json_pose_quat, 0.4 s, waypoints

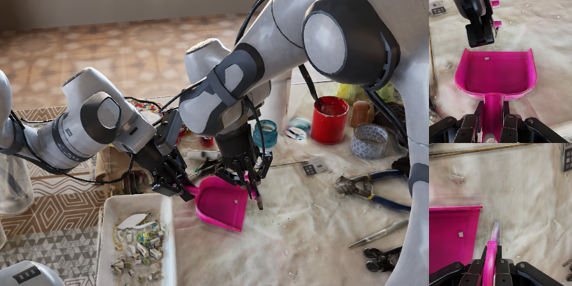R 476 -148 55, -23 -30 -93, -13 -94 33, 11. L 511 -7 44, -22 -58 -78, -94 34 1, 28. Camera -349 82 887, 76 -13 -63, -17 -99 0
{"right": {"position": [0.476, -0.148, 0.055], "rotation": [0.160, 0.978, -0.082, -0.103], "gripper": 0.011}, "left": {"position": [0.511, -0.007, 0.044], "rotation": [0.272, 0.542, -0.773, 0.186], "gripper": 0.028}}

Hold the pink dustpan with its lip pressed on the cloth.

{"right": {"position": [0.477, -0.147, 0.046], "rotation": [0.168, 0.977, -0.084, -0.099], "gripper": 0.000}, "left": {"position": [0.510, -0.009, 0.044], "rotation": [0.275, 0.542, -0.771, 0.189], "gripper": 0.000}}
